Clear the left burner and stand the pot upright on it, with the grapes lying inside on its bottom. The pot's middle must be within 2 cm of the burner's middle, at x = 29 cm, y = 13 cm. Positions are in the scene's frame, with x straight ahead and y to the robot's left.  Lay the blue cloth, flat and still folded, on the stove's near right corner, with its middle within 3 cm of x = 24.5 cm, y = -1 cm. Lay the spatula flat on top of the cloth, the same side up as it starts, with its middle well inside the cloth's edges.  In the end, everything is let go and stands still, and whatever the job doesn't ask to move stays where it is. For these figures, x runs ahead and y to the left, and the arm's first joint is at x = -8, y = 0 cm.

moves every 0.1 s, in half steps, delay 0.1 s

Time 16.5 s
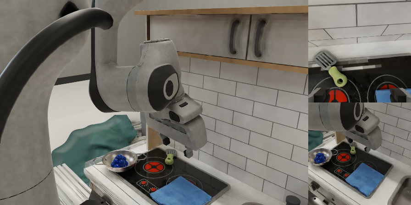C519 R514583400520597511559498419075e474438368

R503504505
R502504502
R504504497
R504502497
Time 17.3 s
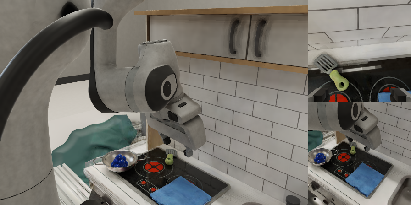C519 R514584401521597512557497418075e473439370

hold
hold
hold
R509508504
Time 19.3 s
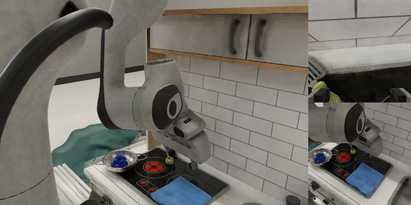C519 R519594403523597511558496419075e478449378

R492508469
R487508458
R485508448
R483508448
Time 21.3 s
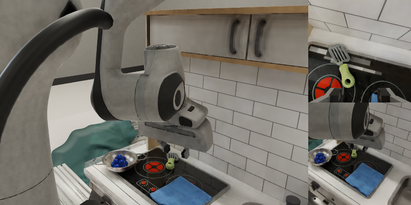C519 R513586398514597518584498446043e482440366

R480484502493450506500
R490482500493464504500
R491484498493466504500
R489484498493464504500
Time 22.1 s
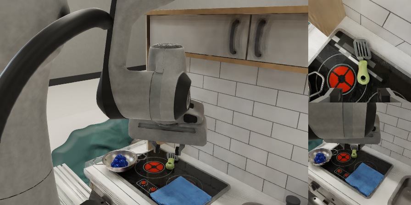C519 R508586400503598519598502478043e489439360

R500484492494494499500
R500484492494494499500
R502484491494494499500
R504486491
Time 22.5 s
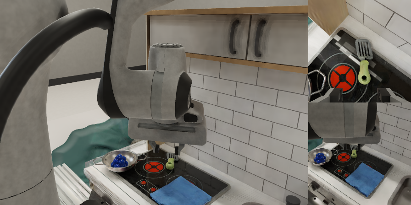C519 R507585400502598518598502481043e489439359

R503488493
R499494496
R493498497
R491502498
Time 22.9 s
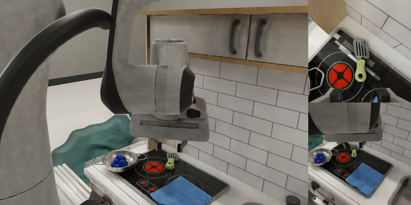C519 R509583399503599517598500483043e489437356

R493504497
R496502499
hold
hold
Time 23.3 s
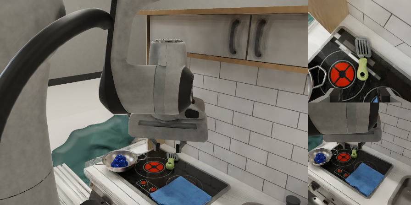C519 R508584399502599516598501483043e488437356

hold
hold
R504510507503502495500
R507520513503502493500
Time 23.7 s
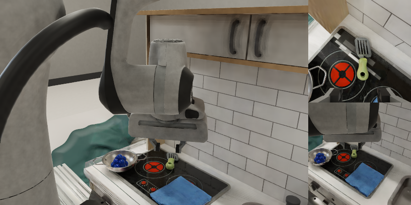C519 R508584399502599516598501482043e488437357

R511538522506504489500
R512558530507506484500
R512570528505504487500
R513576524502500489500
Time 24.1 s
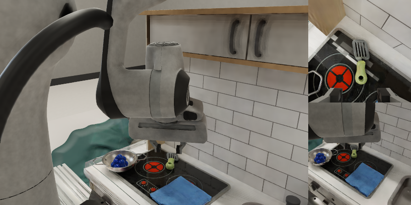C519 R508586400507598518598497479043e485440363

R517570515503500493500
R522562510503500493500
R524544507503500493500
R522530506503500493500
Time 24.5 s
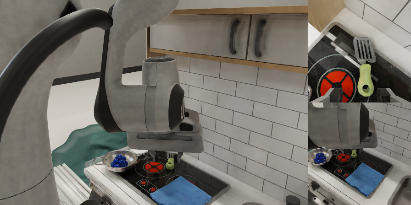C519 R508594402508598517598496479043e484447372

R518518509503498493500
R516512509503498493500
R514510507503498493495
R514510507503498495495
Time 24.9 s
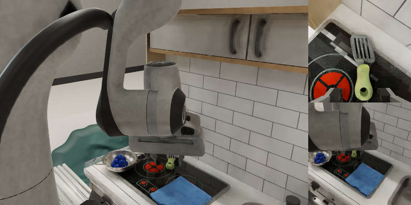C519 R509596402508598517598496479041e485449374

R511512506503498495491
R507510503502498498491
R504508501502498498495
R502504500500498498491
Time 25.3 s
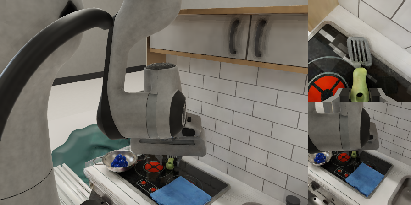C519 R510597403510598519598494479024e485451375

R500500500500500500491
R500498500500500500491
R500498500500500500495
R500498498500500500495
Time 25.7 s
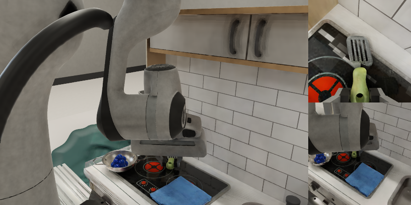C519 R510597403511598519598493480022e485451376

R500490498500500500495
R500482498500500500506
R500462498
R500444498
R497438496
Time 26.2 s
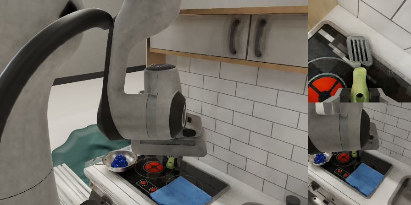C519 R510596403511597520598493480022e484451376

R496440491
R493452487
R492466483495500503500
R492476483495500503500
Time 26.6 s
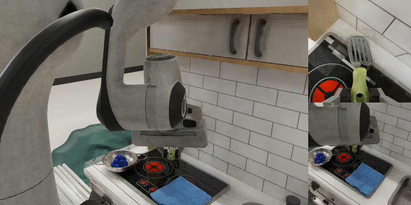C519 R511591405512597521597492479022e483446373

R492482483495500503500
R495484485495500503500
R495486485495500503500
R496484489
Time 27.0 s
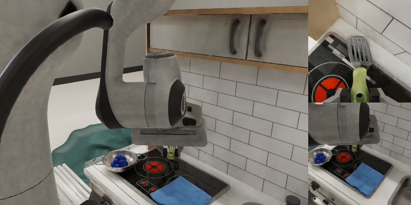C519 R511590404512597520597493479022e482445371

R494486493
R495492497
R496498501
R496502503
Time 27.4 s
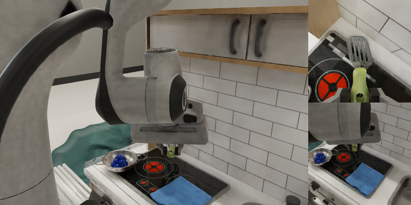C519 R510588402511598519598493479022e482442369

R498506502
R500506502
R500506502
R502506502
R502506502
R502506502
R502506502
R502506502
R502504502
R503504504
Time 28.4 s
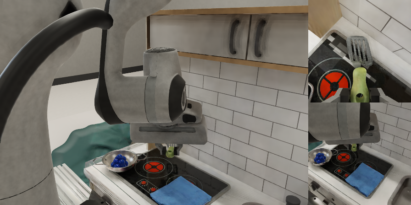C519 R510588402510598518598493479022e482442368

R503502504
R503500504
hold
hold
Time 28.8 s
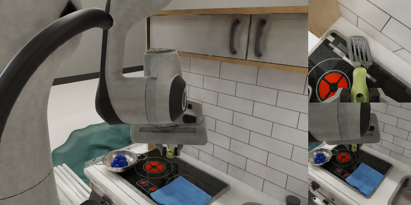C519 R510588403511598518598493479022e483443369

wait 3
R498500492500502500500
R497498486500506500500
R497498464500518502500
R494496442498526502500
R491492418498538502500
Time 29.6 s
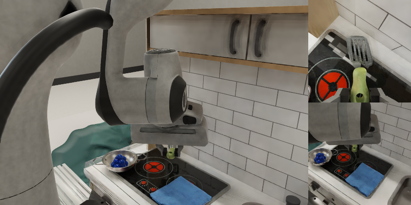C519 R510589401511598517597494475022e483443369

R488488402498546500500
R488484423498536500500
R486480421498538498500
R486476419498542498500
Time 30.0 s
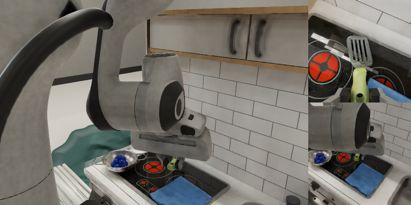C519 R510590389512598513590495457022e483442368

R486476433500534498500
R485474426498536498500
R486474421498538498500
R488474431500534498500
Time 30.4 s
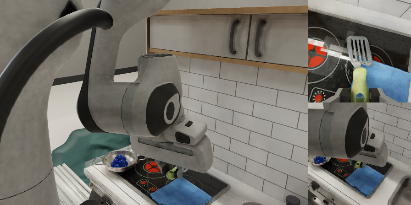C519 R509589379513599508581494442022e483441367

R488478441500534498500
R488482451500534498500
R491490457500528498500
R494496460502520498500
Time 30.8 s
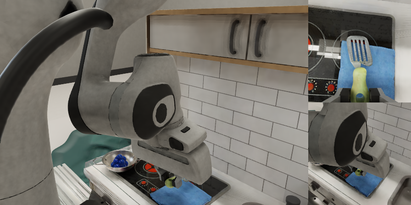C519 R508589370513599504571494429022e483440366

R496504468502512498500
R496512472502508498500
R498516478
R497518484
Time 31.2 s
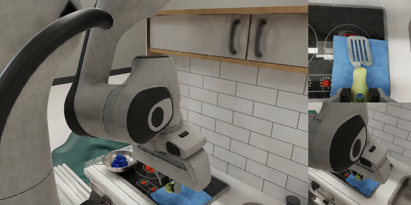C519 R507590367514599504566494425022e484441366

R496520489
R499520494
R502522498
R504518497
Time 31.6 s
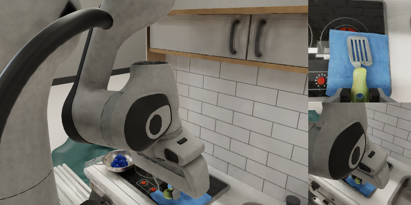C519 R507592365513599504566494425022e486445369

R504512497
R504506497
R504502499502502498517
R504500499502502498517
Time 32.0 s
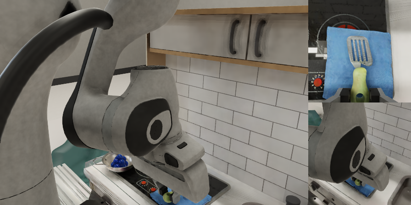C519 R507594365513599504566494425025e487447370

R504500497502502498512
hold
hold
hold
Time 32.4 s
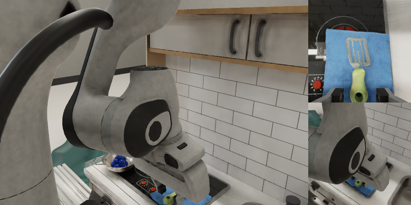C519 R507594365514599505565494424040e488447370

hold
hold
hold
hold
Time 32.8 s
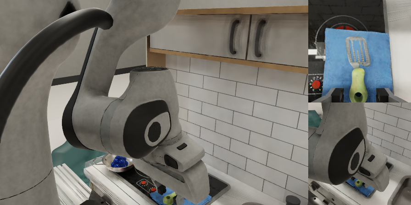C519 R507594365514599504565494424040e488448371

R500486500
R498474500
R496438503
R495404503
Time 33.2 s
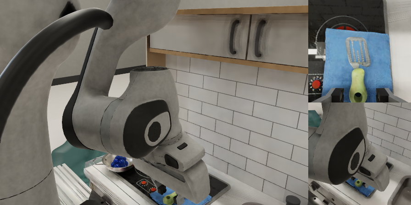C519 R507594365515599505565494425040e487446370

R476396521494502499495
R453400540490504500495
R432414555490504502491
R414444569489502504491
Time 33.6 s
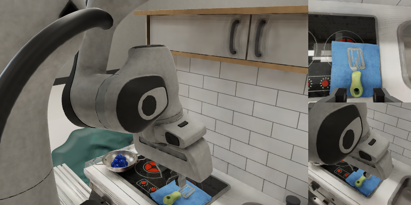C519 R508583368518598502564489424031e476435363

R410468569489504504491
R414488567487504505500
R420498567486506503500
R427502572486508503500
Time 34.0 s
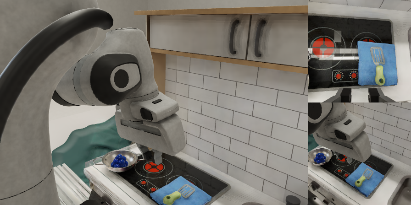C519 R496578378518598497564485425021e457429361

R432504575486510501500
R434508577484510499500
R434510577483510497500
R436510576483510495500
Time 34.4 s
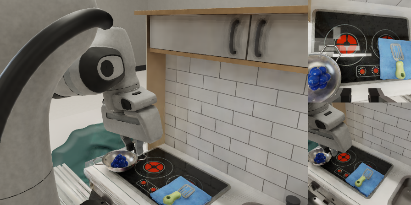C519 R485578389517598491563482425021e443430362

R438510576481512496500
R438510574481512496500
R443508571482510493500
R460506553487508495500
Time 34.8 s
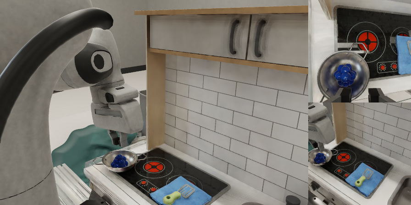C519 R475579400517597484561477424021e433433363

R466504546487508495500
R471504539487508495500
R471502537487508495500
R470500533489508494500
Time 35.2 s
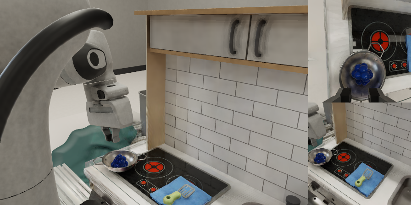C519 R470580407518596480559473424021e427436365

R473500528489506494500
R476500521489506496500
R482498514491504496500
R484498513491504496500
